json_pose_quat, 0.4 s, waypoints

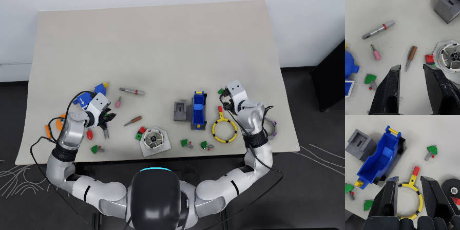R 339 -238 200, 50 28 -82, 48 -88 -1, 25. L 307 184 201, 46 -45 -77, -69 -73 1, 25. Camera -10 -36 1051, 34 0 -94, -1 -100 -1
{"right": {"position": [0.339, -0.238, 0.200], "rotation": [0.079, -0.925, -0.232, -0.290], "gripper": 0.025}, "left": {"position": [0.307, 0.184, 0.201], "rotation": [0.130, 0.874, -0.346, 0.317], "gripper": 0.025}}

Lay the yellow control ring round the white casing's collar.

{"right": {"position": [0.347, -0.220, 0.201], "rotation": [0.084, -0.918, -0.246, -0.299]}, "left": {"position": [0.310, 0.167, 0.200], "rotation": [0.139, 0.862, -0.360, 0.329]}}
